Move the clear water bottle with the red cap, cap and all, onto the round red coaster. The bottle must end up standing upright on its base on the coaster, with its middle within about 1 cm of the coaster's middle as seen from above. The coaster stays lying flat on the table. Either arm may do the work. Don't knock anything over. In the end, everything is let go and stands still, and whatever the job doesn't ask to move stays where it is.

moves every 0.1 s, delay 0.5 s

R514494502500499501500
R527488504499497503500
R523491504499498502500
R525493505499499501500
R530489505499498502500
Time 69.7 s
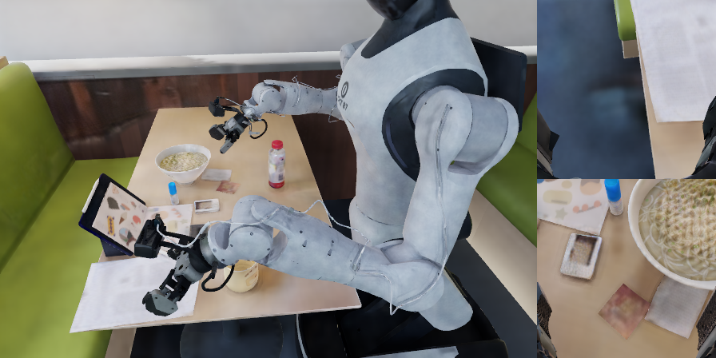C533 R451645513426560470463501593121e575618552 L444641364421561500500499600121e568629361

R535487506499497503500
R523492505
R524493506500499501500
R530491505499498502500
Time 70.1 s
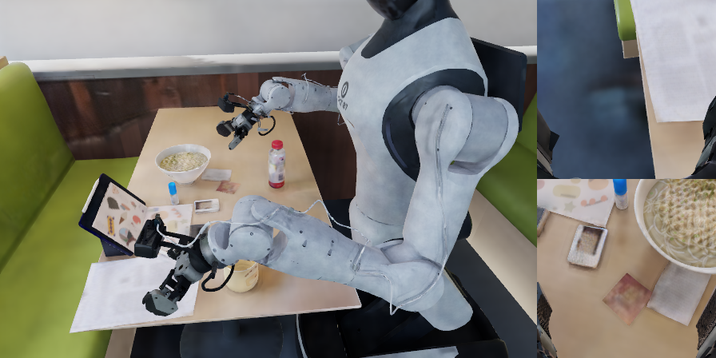C533 R459641514425558467461501592121e584617552 L444641364421561500500499600121e568629361

R536490507499498503500
R524494506
R524494506499499501500
R530492505499497502500
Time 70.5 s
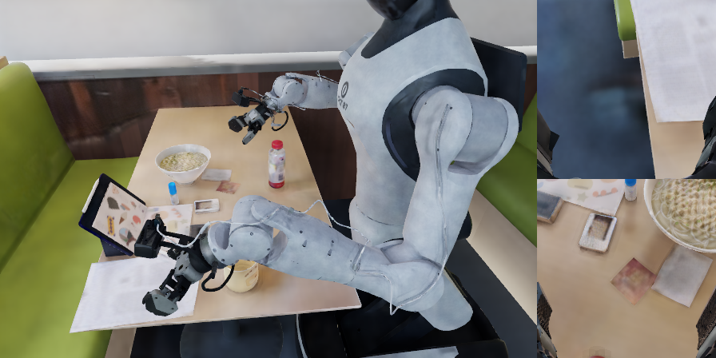C533 R470637516425555464458501591121e596614550 L444641364421561500500499600121e568629361

R536493507499498503500
R524496505
R524498506499499501500
R531497505499497503500
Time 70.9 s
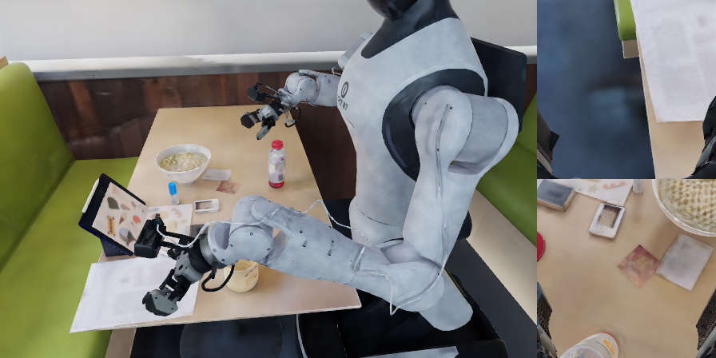C533 R482634518424552461455501589121e608611544 L444641364421561500500499600121e568629361

R534499507499498502500
R524500505e520479487
R519502503499499501500e515480493
R519506501499498502500
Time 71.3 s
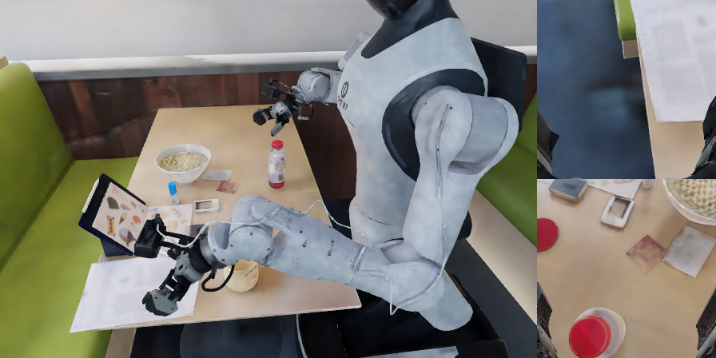C533 R493631520424549458452501587121e619606537 L444641364421561500500499600121e568629361

R517508503499499501500
R513507503499499501500e508484498
R511505502e507480506
R511506501499499499500
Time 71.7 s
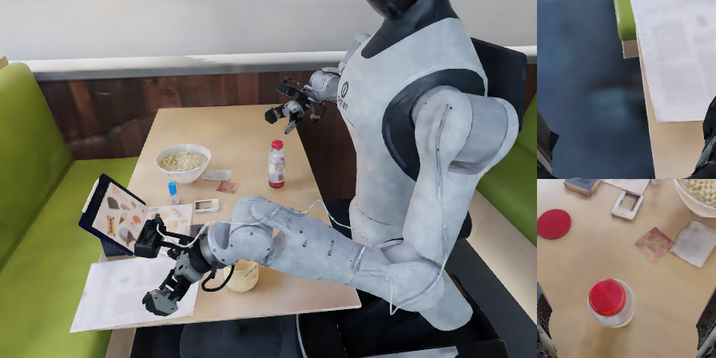C533 R503630521424546454449500586121e628600530 L444641364421561500500499600121e568629361

R508504501
R507504501499499501500e504485505
R507504501e504480509
R509506500
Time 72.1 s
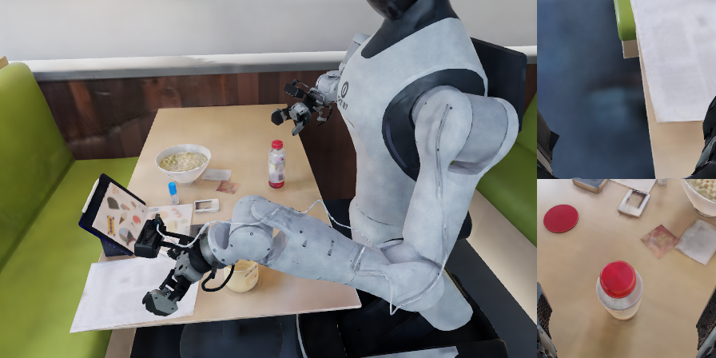C533 R509632522424543452447500584121e631596527 L444641364421561500500499600121e568629361

R506504500
R502501500e501495502
Re500495504
hold
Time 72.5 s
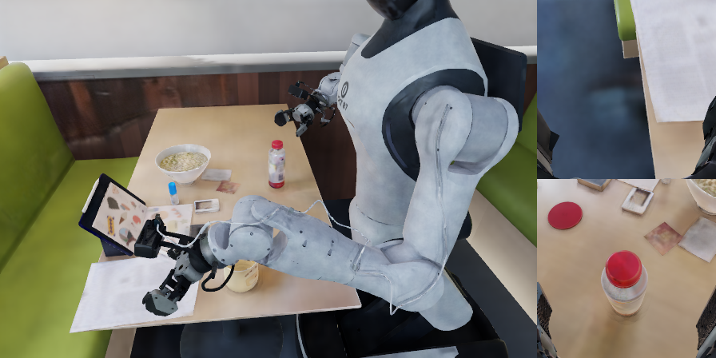C533 R512633522424541450445500584121e633591528 L444641364421561500500499600121e568629361

hold
hold
hold
R497515498499500502500
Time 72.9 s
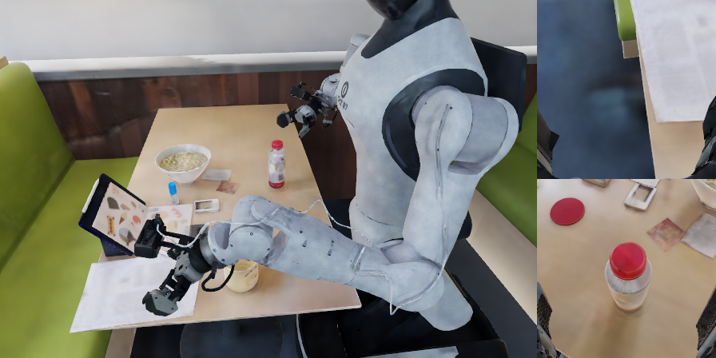C533 R514634522424542450445500584121e634588529 L444641364421561500500499600121e568629361

R494529496498500503500
R494525496497500502500e492509510
R491523495498500502500e491502519
R492530493
R492532492498500501500
R493518495e490503516
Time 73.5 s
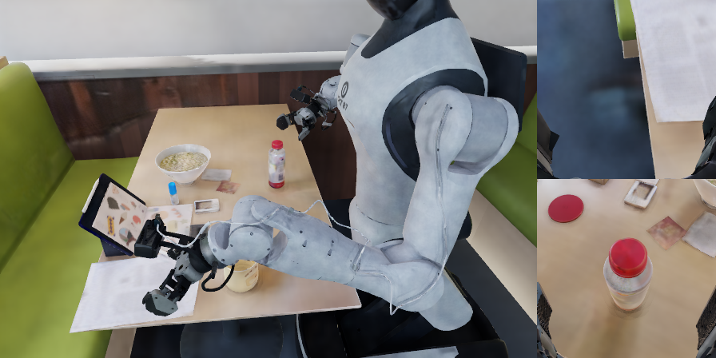C533 R514639522424541450445500583121e633589529 L444641364421561500500499600120e568629361

R493514495499500501477e490497521
R495515493500498499477
R494515494500499499485
R493511496
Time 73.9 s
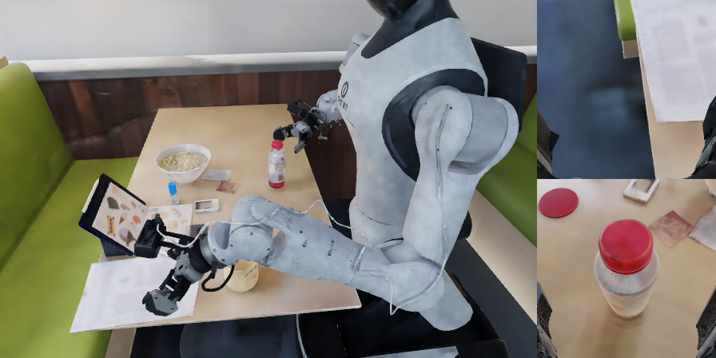C533 R510650520423538449445500583121e629594533 L444641364421561500500499600120e568629361

R495509496e493503508
R496508497e494501509
R497507497
R496507498
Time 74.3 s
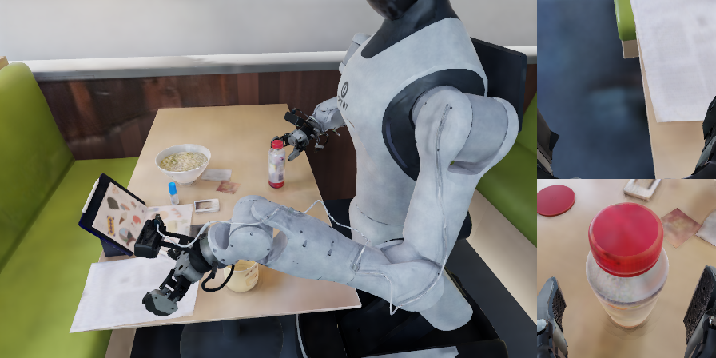C533 R508656518423537448445500583099e626596538 L444641364421561500500499600120e568629361

R496506498
R496505498
R498502499499500501460
R499500500499500501460
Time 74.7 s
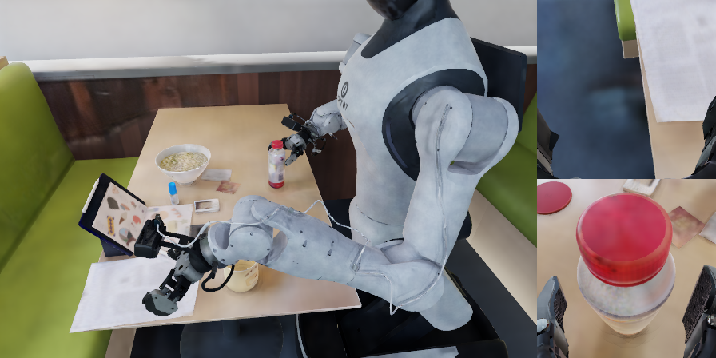C533 R506660517423537449445500583099e623597540 L444641364421561500500499600120e568629361

R500500500500500500460
R500500499500500500473
R500500499500500500475
R500500500500500500476
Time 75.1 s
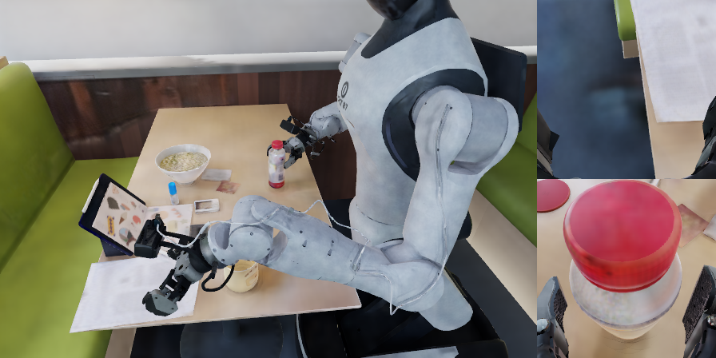C533 R505662516423537448445500583093e622599540 L444641364421561500500499600120e568629361

R500500500500500500476
hold
hold
hold
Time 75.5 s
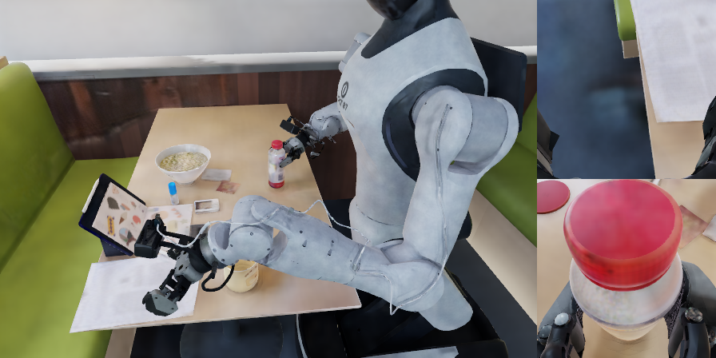C533 R504662516423536448445500583065e622599540 L444641364421561500500499600120e568629361

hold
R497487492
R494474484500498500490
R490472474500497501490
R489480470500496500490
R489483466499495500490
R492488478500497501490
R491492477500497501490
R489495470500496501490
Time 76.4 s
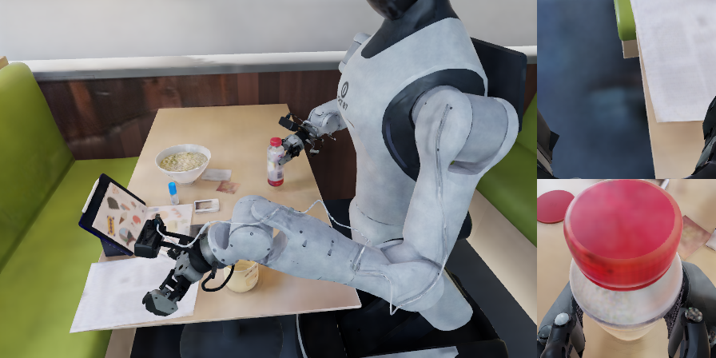C533 R503656512423537448444501583065e622599540 L444641364421561500500499600120e568629361

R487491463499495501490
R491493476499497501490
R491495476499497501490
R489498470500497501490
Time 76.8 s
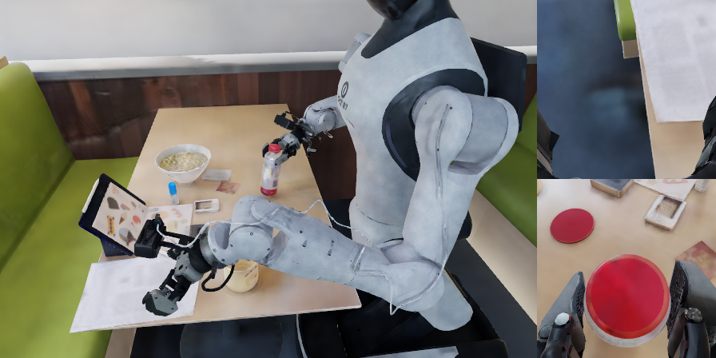C533 R499652501426538444440501580065e620601541 L444641364421561500500499600120e568629361

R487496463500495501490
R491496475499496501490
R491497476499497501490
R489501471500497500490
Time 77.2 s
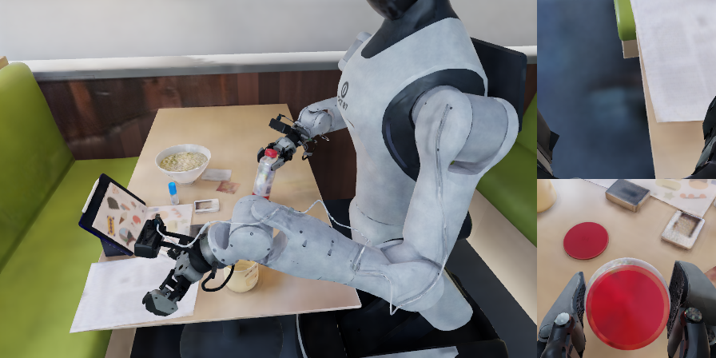C533 R496650490429537441436501577064e616606542 L444641364421561500500499600120e568629361

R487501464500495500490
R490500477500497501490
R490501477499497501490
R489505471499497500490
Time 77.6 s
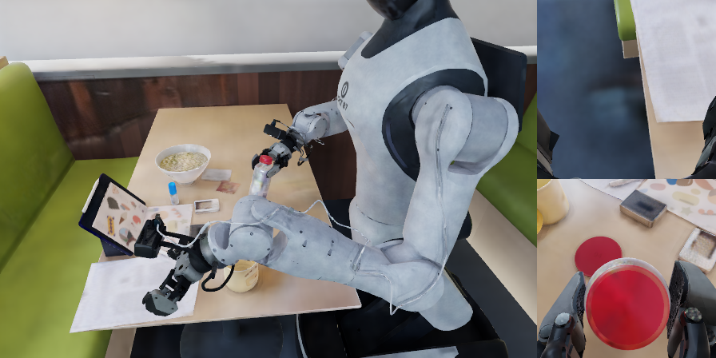C533 R492650479431537437433501574064e609612542 L444641364421561500500499600120e568629361

R488505467499496500490
R491502477
R492504483500498501490
R493506484
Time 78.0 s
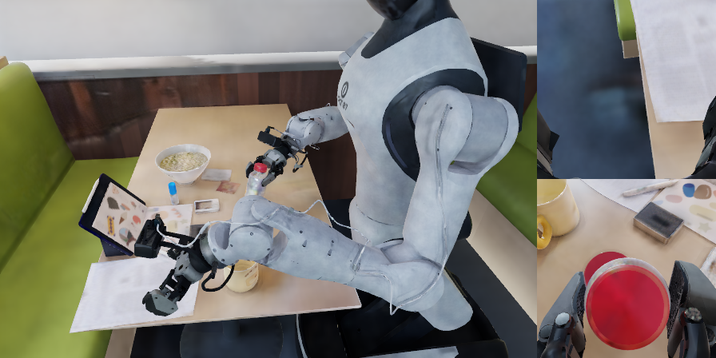C533 R488651468435537434429500571064e602619540 L444641364421561500500499600120e568629361

R494506484500498500490
R497508486
R499509489
R501510490
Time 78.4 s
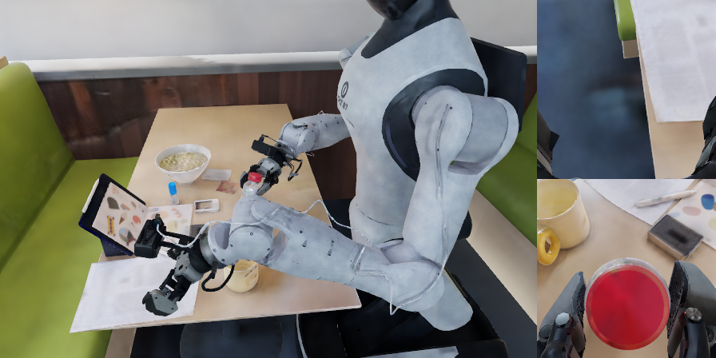C533 R485652457437537431426500567064e595625536 L444641364421561500500499600120e568629361

R502511491500498497490
R503512491500498497490e494502500
R504512491501498497490
R505513491501498497490
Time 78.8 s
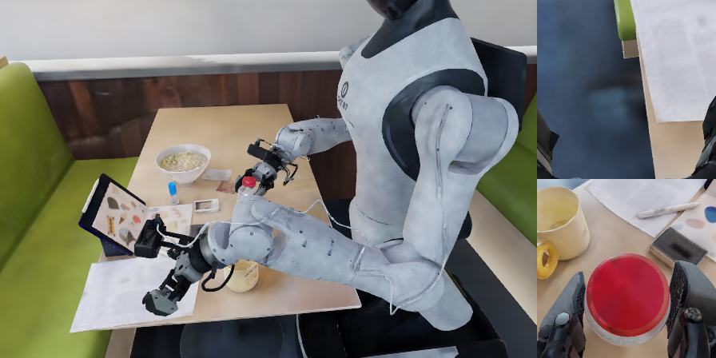C533 R481652452438535430425499566064e591628533 L444641364421561500500499600120e568629361

R506513494501498497490
R507512496501498497490
R507512497501499497490
R507512498501499497490
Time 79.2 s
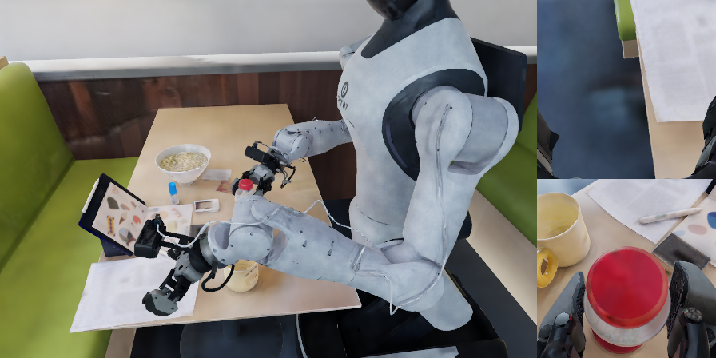C533 R479653449438534430425499566064e589630531 L444641364421561500500499600120e568629361

R507512498500499497490
R507512498500499497490
R508512498501499497490
R508512498501499496490
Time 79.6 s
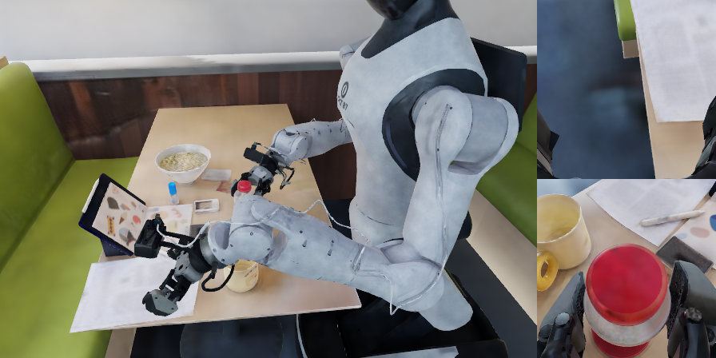C533 R479653448438534429424498565064e588630531 L444641364421561500500499600120e568629361

R508512498501499496490
R505502498501498496490
R503493498501498497490
R501493495
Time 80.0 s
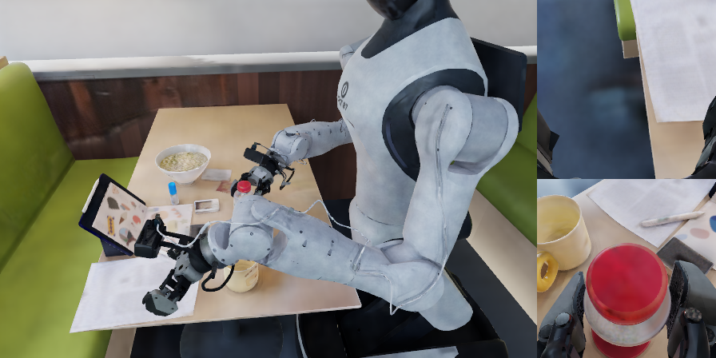C533 R479653448438534429424498566064e587630531 L444641364421561500500499600120e568629361

R498493494
R499496495
R500500498
R500503500
R500506500
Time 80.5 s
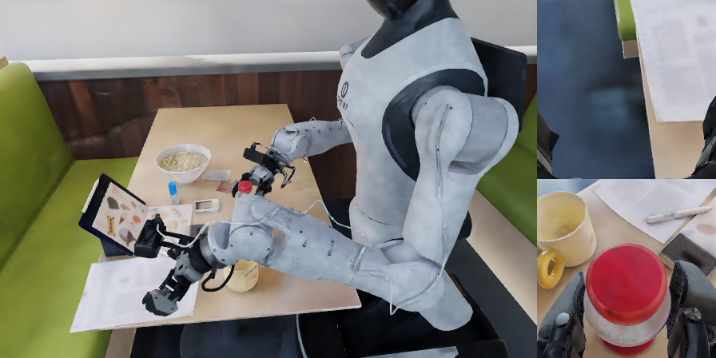C533 R480652447440537429423501564064e587631531 L444641364421561500500499600120e568629361

R500507500
R500505500
hold
hold
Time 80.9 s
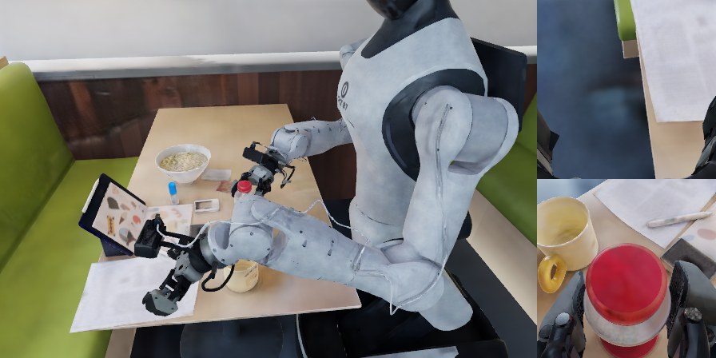C533 R480652445440537429423500564064e586631530 L444641364421561500500499600120e568629361

hold
hold
hold
hold
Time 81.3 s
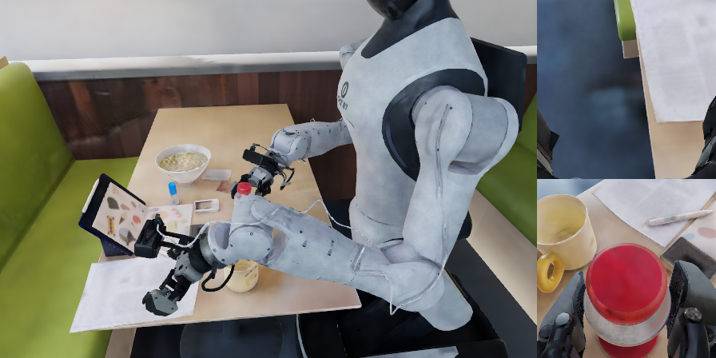C533 R479653445440536429423500564064e586631530 L444641364421561500500499600120e568629361

hold
R501501500500500499525
R501501500500500499525
R500501500500500500520
R500498500
R500498500
R500498500
R499498500
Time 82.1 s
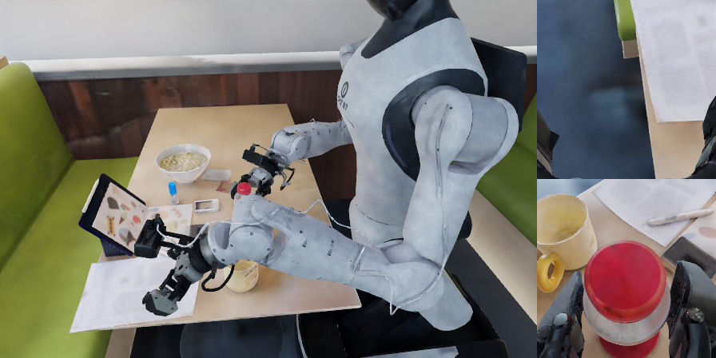C533 R480654445440537429423501564075e586631530 L444641364421561500500499600120e568629361

R512486516500500500533
R525474531500500500533
R530465538501500500522
R530461536501500500505
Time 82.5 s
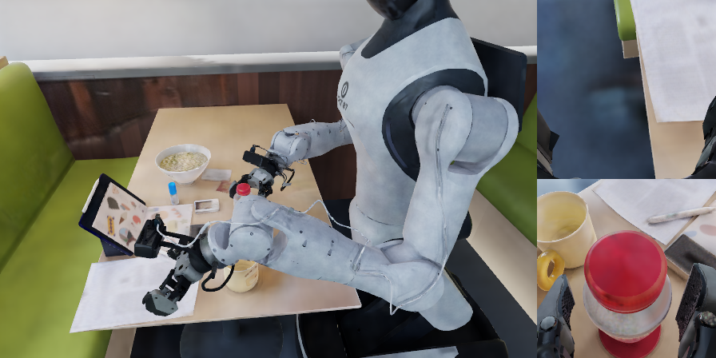C533 R480654445440537429423501564087e587631531 L444641364421561500500499600120e568629361

R517475521
R507494507
R501502501
hold
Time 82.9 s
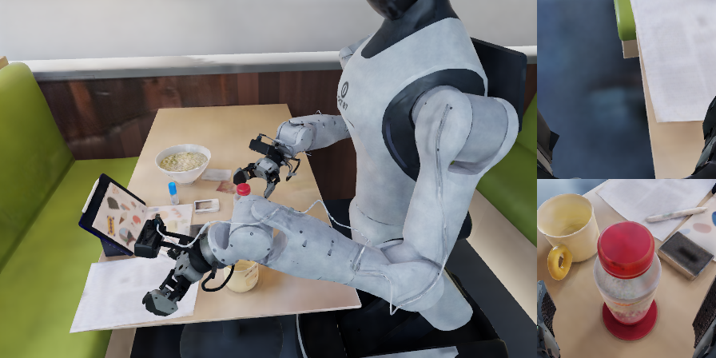C533 R486646453440536428423501564117e592626536 L444641364421561500500499600120e568629361

hold
hold
hold
hold
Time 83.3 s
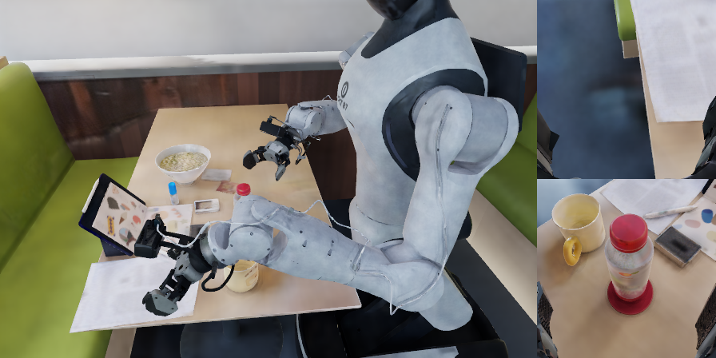C533 R491638460440536428423501564119e599619542 L444641364421561500500499600120e568629361

hold
hold
hold
hold
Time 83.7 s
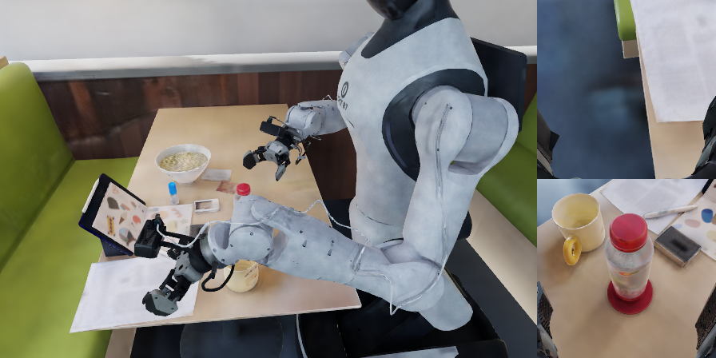C533 R491639460440536428423501564119e599619542 L444641364421561500500499600120e568629361

hold
hold
hold
hold
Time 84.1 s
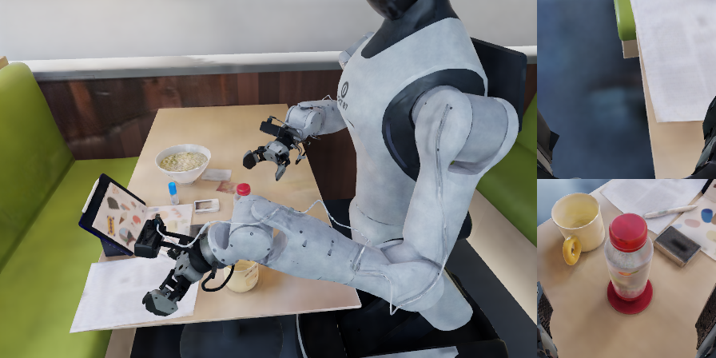C533 R491639460440536428423501564119e599619542 L444641364421561500500499600120e568629361

done
